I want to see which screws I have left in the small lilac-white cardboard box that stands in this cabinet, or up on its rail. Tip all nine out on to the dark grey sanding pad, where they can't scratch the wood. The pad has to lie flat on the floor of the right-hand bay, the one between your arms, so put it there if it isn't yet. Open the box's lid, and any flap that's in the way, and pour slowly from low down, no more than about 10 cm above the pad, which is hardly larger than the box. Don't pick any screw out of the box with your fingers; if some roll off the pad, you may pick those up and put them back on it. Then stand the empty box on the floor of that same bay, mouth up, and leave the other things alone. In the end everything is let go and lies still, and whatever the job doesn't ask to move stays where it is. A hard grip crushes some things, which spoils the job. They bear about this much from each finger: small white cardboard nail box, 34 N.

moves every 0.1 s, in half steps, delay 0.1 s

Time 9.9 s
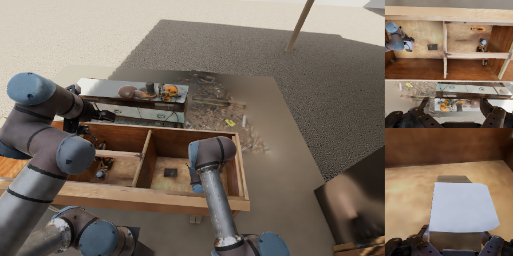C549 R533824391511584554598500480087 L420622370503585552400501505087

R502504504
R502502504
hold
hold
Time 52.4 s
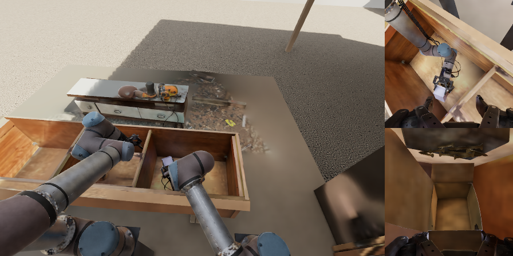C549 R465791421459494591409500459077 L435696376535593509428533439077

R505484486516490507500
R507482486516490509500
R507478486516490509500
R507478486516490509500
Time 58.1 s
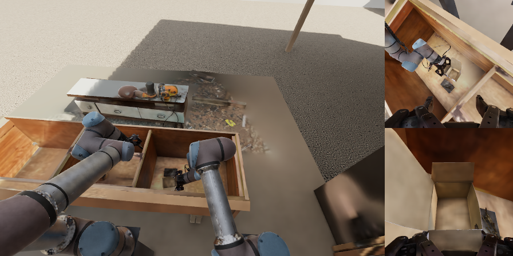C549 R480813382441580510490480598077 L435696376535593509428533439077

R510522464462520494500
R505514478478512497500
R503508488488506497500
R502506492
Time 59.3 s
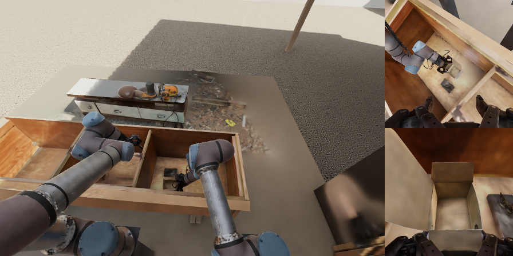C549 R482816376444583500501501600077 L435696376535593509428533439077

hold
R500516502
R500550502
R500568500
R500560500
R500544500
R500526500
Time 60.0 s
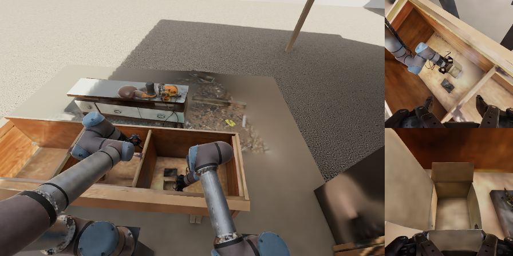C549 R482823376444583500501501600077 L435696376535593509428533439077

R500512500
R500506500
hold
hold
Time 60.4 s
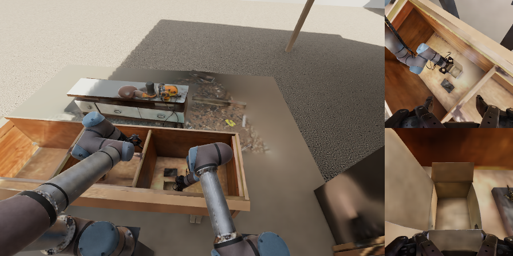C549 R482825376443582500501501600077 L435696376535593509428533439077

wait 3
R502500500500500500510
R502498500500500500510
R502498500500500500510
R502498500500500500510
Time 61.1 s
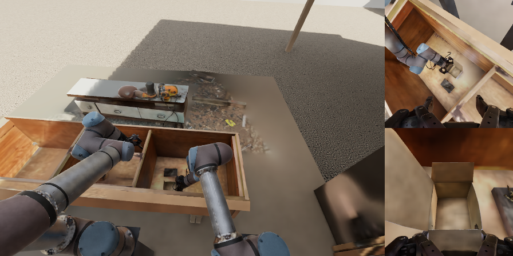C549 R482825376443582500501501600081 L435696376535593509428533439077

hold
hold
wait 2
R518472503
R548426502
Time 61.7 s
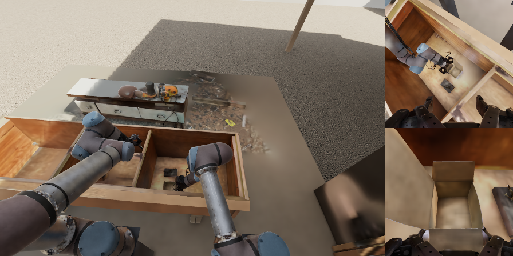C549 R482825376443582500501501600087 L435696376535593509428533439077

R564402499
R556414498
R540438498
R522464497
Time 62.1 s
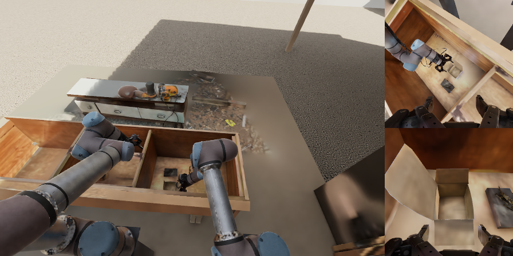C549 R488816376443582500501501600087 L435696376535593509428533439077

R510482498
R504492500
hold
hold
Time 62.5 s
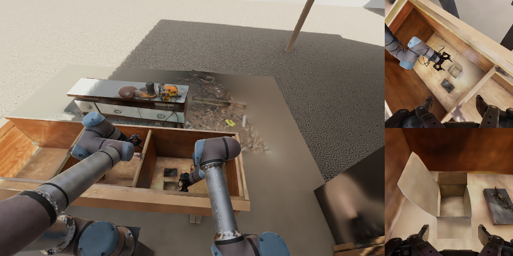C549 R491812376443582500501501600087 L435696376535593509428533439077

hold
hold
hold
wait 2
R498504498
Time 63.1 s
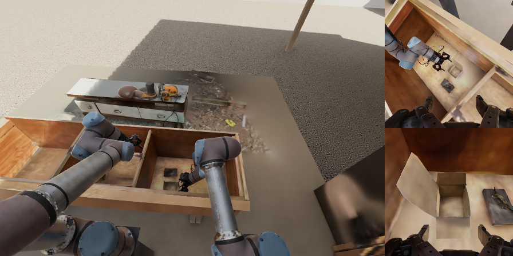C549 R490812377443582500501501600087 L435696376535593509428533439077

R500504496
hold
hold
hold
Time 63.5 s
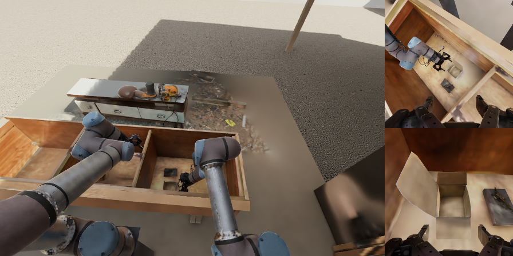C549 R490813376443582500501501600087 L435696376535593509428533439077

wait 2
R505474522504498494500
R515408577515496483500
R530316637527492467500
R526324631525492469500
R539256654532490459500
R531308613525492469500
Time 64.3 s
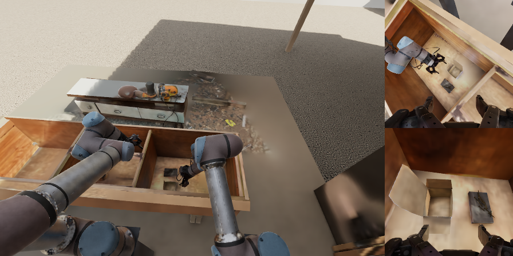C549 R494795390454588506498492600087 L435696376535593509428533439077

R539272612528492465500
R536292592523492469500
R529338565519494477500
R518388543513496485500
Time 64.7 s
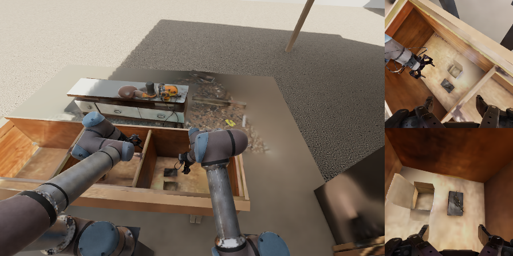C549 R498774401464593513493483598087 L435696376535593509428533439077

R511434525508498492500
R503464514
R502480508
R500488506
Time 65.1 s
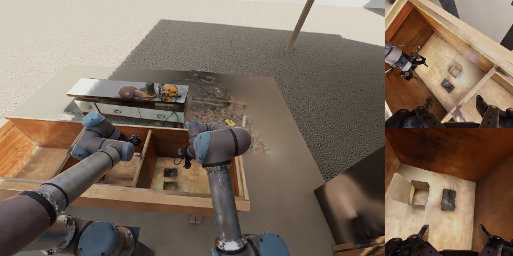C549 R499764405469594516491480598087 L435696376535593509428533439077

R500492504
R498496502
hold
hold
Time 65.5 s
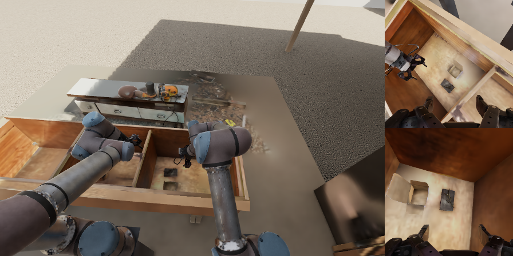C549 R499762405469593517491479597087 L435696376535593509428533439077

hold
hold
hold
hold
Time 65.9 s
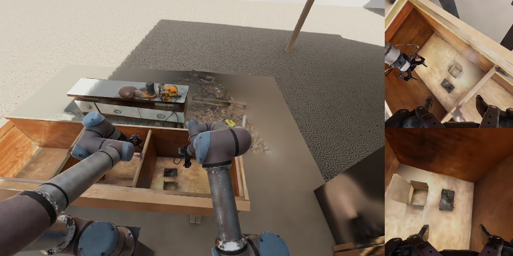C549 R499762405469593517491479597087 L435696376535593509428533439077

hold
hold
hold
hold
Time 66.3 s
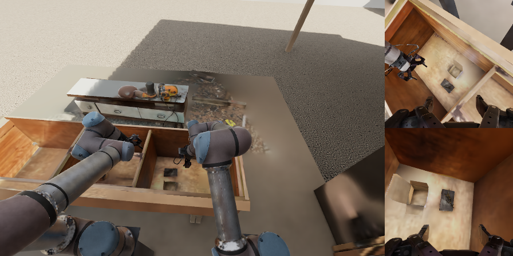C549 R499762405469593517491479597087 L435696376535593509428533439077

hold
hold
hold
hold
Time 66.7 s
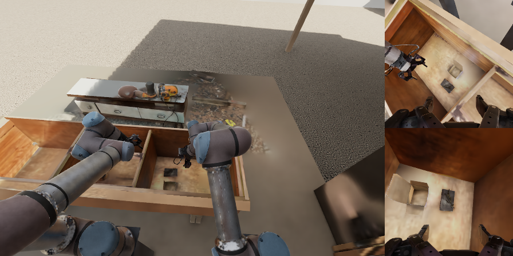C549 R499762405469593517491479597087 L435696376535593509428533439077

done
